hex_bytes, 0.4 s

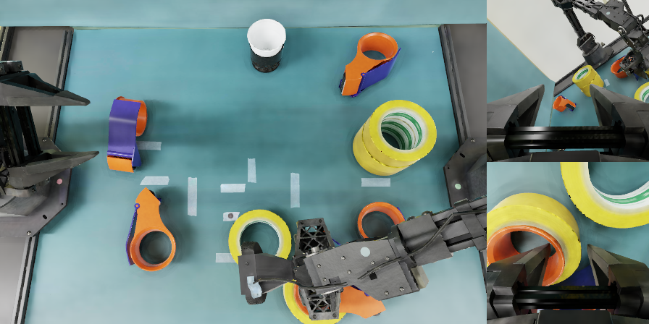R 106 644 -13, 11 99 1, -9 0 100, 44. L -203 353 142, 100 0 -2, -2 62 -79, 55. Camera 679, -4 96 28, 100 4 0

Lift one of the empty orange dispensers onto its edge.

8097FE8028008008004A58008008008008008001D0
